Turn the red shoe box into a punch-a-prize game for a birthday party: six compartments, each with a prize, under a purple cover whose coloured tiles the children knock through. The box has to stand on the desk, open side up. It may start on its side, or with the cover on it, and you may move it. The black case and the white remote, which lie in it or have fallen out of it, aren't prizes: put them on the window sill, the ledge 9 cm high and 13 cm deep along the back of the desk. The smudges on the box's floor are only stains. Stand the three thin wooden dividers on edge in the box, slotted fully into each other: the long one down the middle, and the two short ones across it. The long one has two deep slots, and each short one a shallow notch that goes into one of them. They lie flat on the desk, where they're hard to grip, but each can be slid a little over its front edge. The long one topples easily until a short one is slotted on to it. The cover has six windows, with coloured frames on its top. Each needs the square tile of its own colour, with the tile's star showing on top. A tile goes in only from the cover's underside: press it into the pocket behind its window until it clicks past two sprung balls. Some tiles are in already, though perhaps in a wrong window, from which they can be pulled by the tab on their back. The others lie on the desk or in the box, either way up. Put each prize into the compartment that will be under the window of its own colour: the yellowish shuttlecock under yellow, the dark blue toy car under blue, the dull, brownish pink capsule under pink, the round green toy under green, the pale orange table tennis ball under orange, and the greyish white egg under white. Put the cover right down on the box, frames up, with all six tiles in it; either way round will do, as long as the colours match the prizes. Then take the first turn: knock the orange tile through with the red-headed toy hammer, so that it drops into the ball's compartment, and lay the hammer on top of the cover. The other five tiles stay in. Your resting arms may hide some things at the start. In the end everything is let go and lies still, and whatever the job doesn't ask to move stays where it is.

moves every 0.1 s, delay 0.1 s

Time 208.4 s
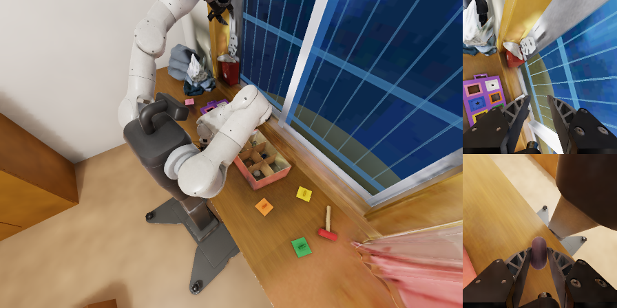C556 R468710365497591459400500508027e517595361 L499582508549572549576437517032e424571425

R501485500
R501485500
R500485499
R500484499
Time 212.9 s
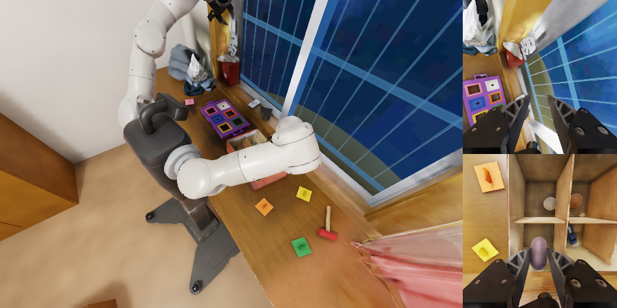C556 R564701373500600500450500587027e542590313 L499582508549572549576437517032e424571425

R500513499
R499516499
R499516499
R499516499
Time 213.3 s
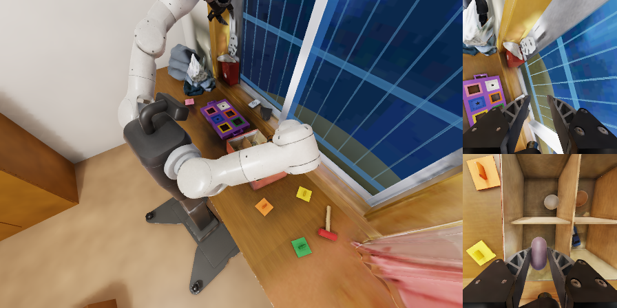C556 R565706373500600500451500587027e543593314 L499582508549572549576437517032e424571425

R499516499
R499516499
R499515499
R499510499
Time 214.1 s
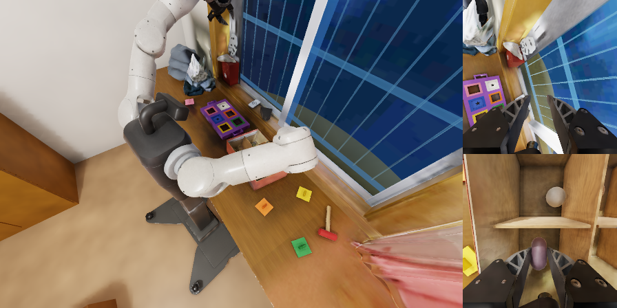C556 R565716373500600500451500587027e545598318 L499582508549572549576437517032e424571425

R500516499
R499510499
R499504499499500500514
R499501500500500500506
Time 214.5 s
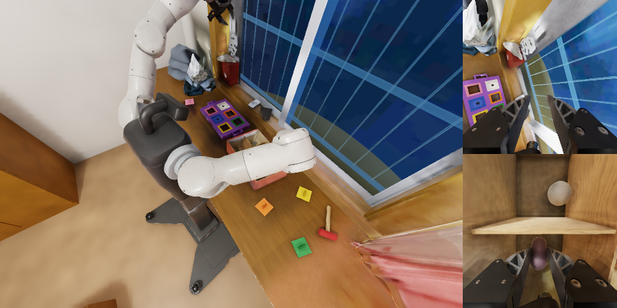C556 R565721373500600500451500587028e545601320 L499582508549572549576437517032e424571425

hold
hold
hold
hold
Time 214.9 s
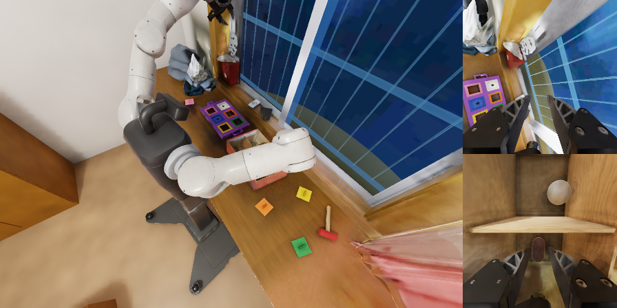C556 R565721374501600500451500587033e545601320 L499582508549572549576437517032e424571425

hold
R500494499
R500488499
R501484500
R500487500
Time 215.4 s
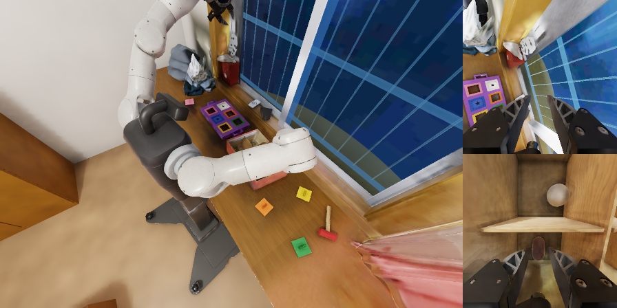C556 R564718373500600500450500587033e545599318 L499582508549572549576437517032e424571425

R500487500
R500486499
R501484500
R501484500
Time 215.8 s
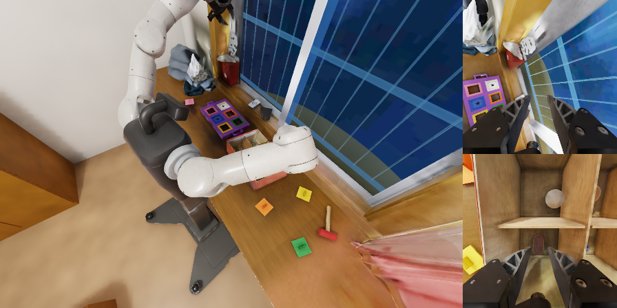C556 R564713373500600500450500587033e544597317 L499582508549572549576437517032e424571425

R501484500
R500489499
R500489499
R500487499
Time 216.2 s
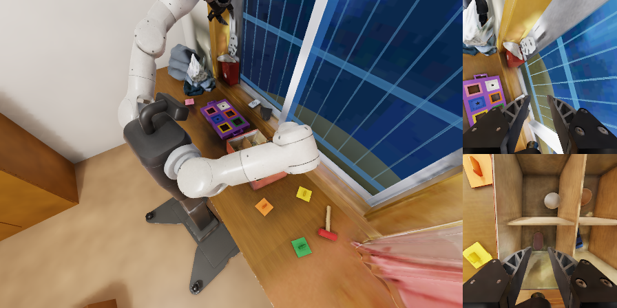C556 R564708373500600500450500587033e543594315 L499582508549572549576437517032e424571425

R501484500
R501484500
R500484499
R500484499
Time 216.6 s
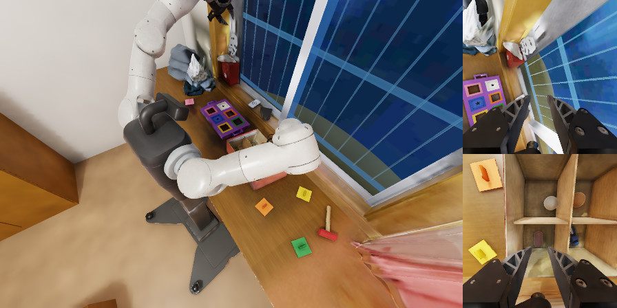C556 R564702373500600500450500587033e542590313 L499582508549572549576437517032e424571425

R500484500
R501484500
R501490500
R500496499
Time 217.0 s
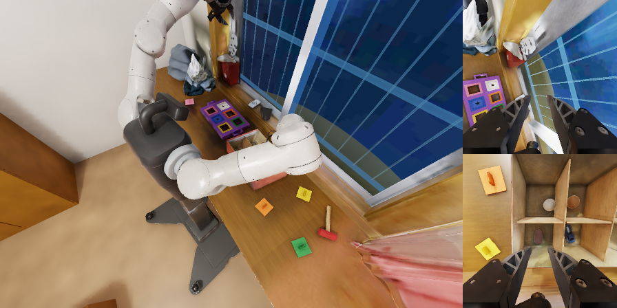C556 R565696374500600501450500587033e541588311 L499582508549572549576437517032e424571425

hold
hold
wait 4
R500499505501502500500e500500503
R498497517503505500500e499499509
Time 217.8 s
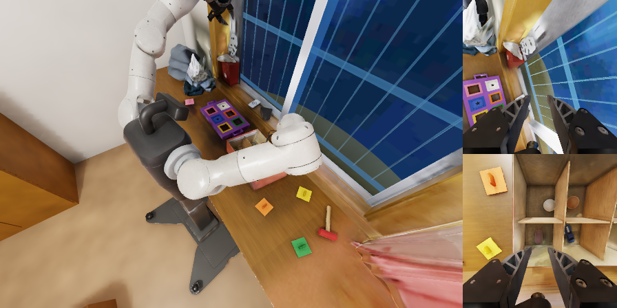C556 R564696373500600500451500587033e541588312 L499582508549572549576437517032e424571425

R497495535507508499500e498498516
R494492551510512498500e496498523
R490490562512516499500e494499529
R485489569513518500500e492499533
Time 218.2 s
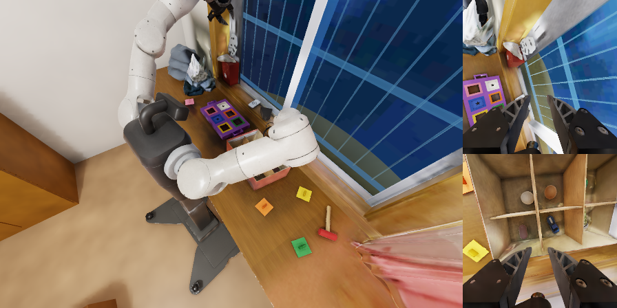C556 R562693389502599511465490593033e540587318 L499582508549572549576437517032e424571425

R482489571514519500500e491501535
R477489570513520501500e489502536
R472491565511521503500e487504536
R468494558509520504500e486506535
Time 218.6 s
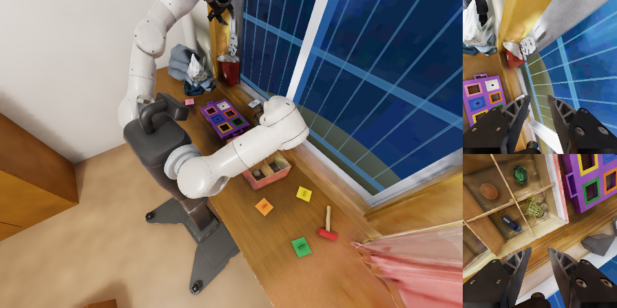C556 R554689417507596528495472596033e536587332 L499582508549572549576437517032e424571425

R467497549507519504500e486506532
R468499539505517504500e486506528
R471500529503514504500e488506523
R477501520502510504500e490505517
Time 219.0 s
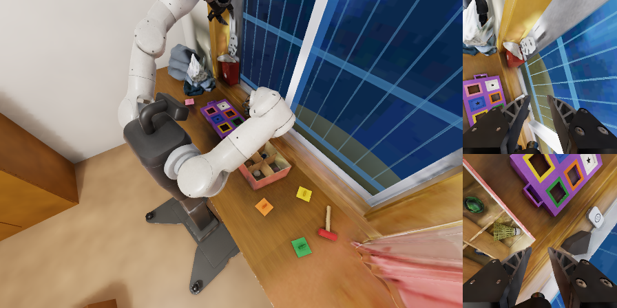C556 R541688434510594534523465591033e530589344 L499582508549572549576437517032e424571425

R485501513501506502500e494504511
R495500506e498503505
R498500503
hold
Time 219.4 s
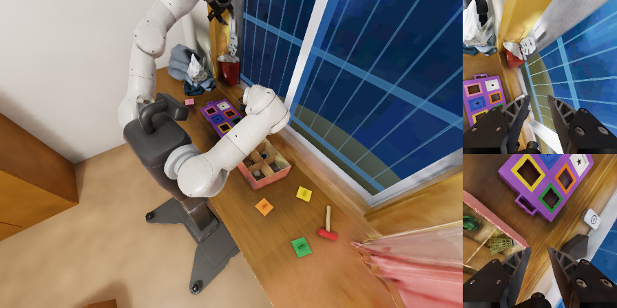C556 R536688438510594534530465589033e528591348 L499582508549572549576437517032e424571425

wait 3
R497505506500504503500e500506504
R486517517501514509500e499522515
R471535525500526516500e495540527
R455549525496533522500e490554532
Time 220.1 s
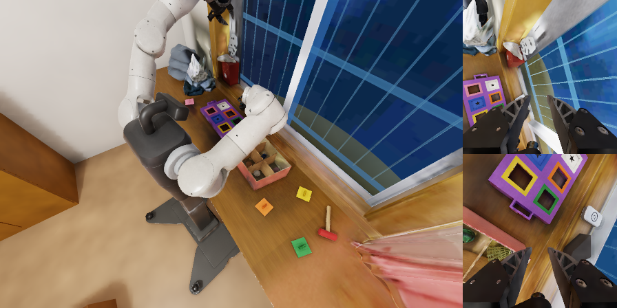C556 R533692443507594533546468582033e527597352 L499582508549572549576437517032e424571425

R446554517492534525500e486559530
R447548508491529524500e485553522
R463532502493519516500e489536513
R485513501497508507500e495516505
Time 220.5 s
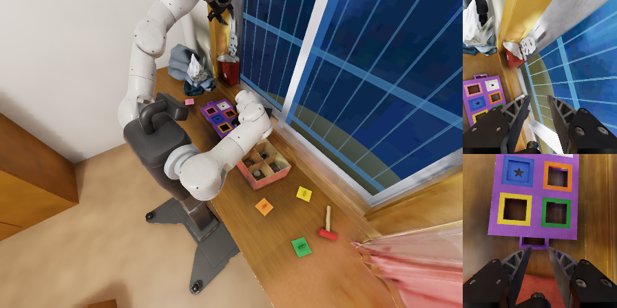C556 R513711448489597523583496556033e523616362 L499582508549572549576437517032e424571425

R497502501
hold
hold
hold
R499503500502500496540
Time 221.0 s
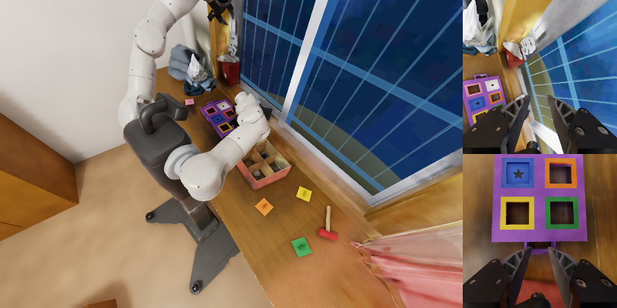C556 R511713448487597522585500552033e522619363 L499582508549572549576437517032e424571425

R498505500504499493540
R493508499506498490536
R494509499508499488517
R492507497504499494507
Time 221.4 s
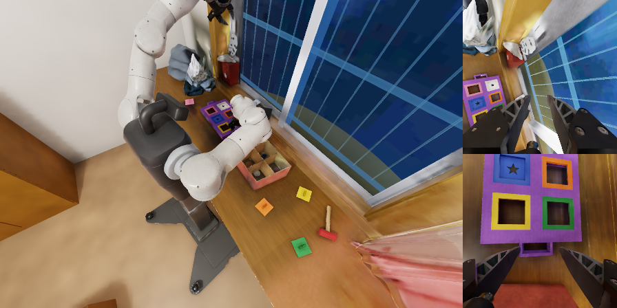C556 R511716449501595532584482551081e523619362 L499582508549572549576437517032e424571425

R494503496e498496501
R500506500e496496504
R502511500
R502514500
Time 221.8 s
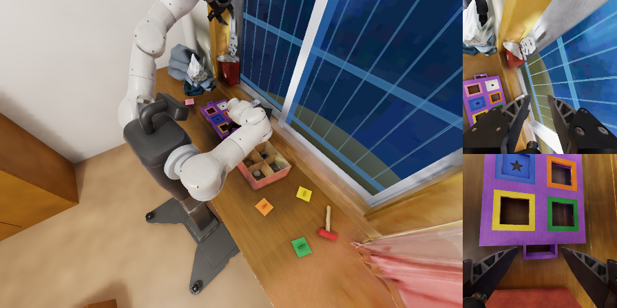C556 R509718448501595532583482552082e523619362 L499582508549572549576437517032e424571425

R501509500
R505504502
R509501505
R508501504
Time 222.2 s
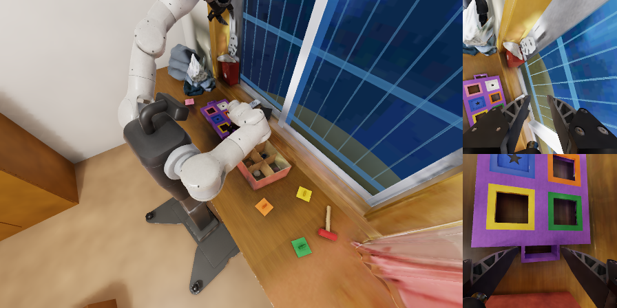C556 R510721449501595532583482552082e522621363 L499582508549572549576437517032e424571425

R504501502497500503500
R501502500495499508500e490500507
R503505502495500508500
R506506502495501506500
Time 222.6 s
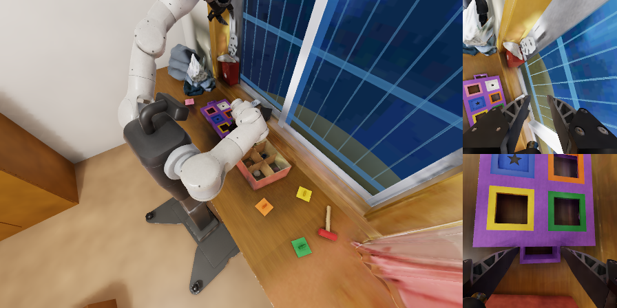C556 R510722449493596527584491553082e520622364 L499582508549572549576437517032e424571425

R503507502496500506500
R503506501497500504500
R502505500
R500505500
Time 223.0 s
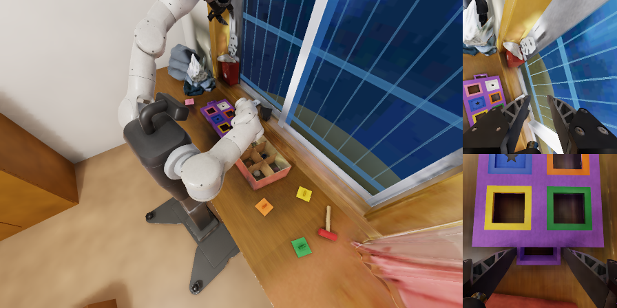C556 R511724450486597522585500553082e516625367 L499582508549572549576437517032e424571425

R500506500
R500505500
R500505500
R500504500
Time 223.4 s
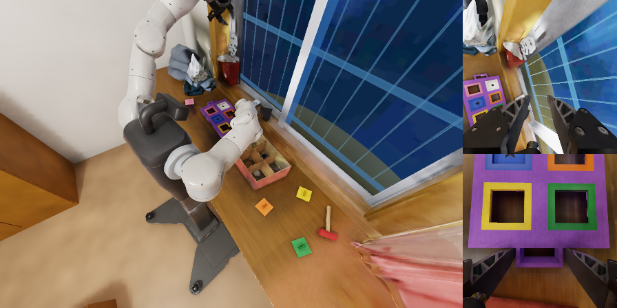C556 R510726450486597522585501553082e515627367 L499582508549572549576437517032e424571425

R500505500
R500505500
R500504500
R500502501
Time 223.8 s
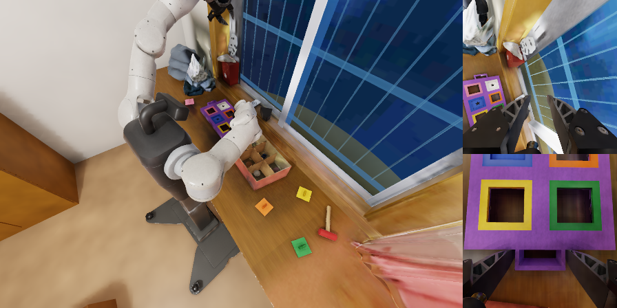C556 R510727450486597522585501553082e515628367 L499582508549572549576437517032e424571425

R499501503
R498501503
R499502503
R500502502
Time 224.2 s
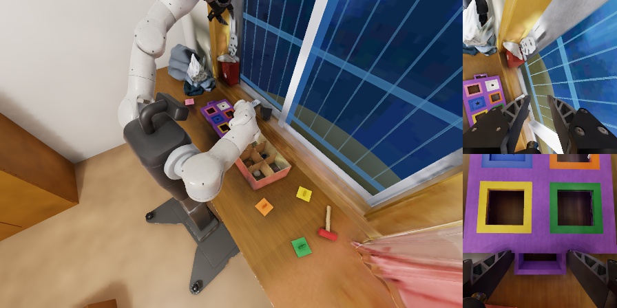C556 R509728451486597522585501553082e513629368 L499582508549572549576437517032e424571425

R500501501500500500460
R501500501500500500460
R501500500500500500460
R500500500500500499460
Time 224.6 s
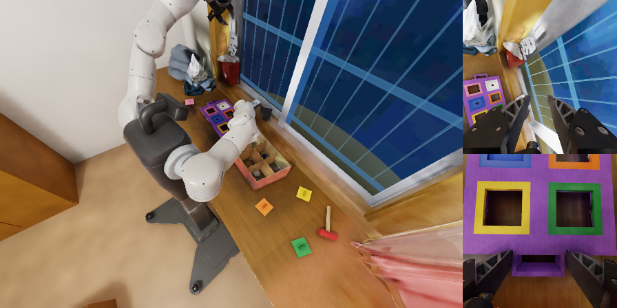C556 R509728451486597522585501553076e513630368 L499582508549572549576437517032e424571425

R500500500500500499460
hold
hold
hold
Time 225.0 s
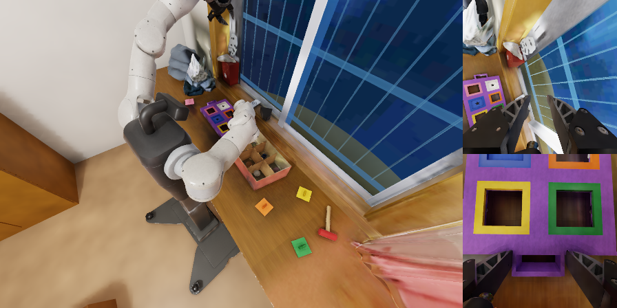C556 R509728451486597522585500553076e513630368 L499582508549572549576437517032e424571425

hold
R500496500
R500493500
R501488501
R501484502
R500486502
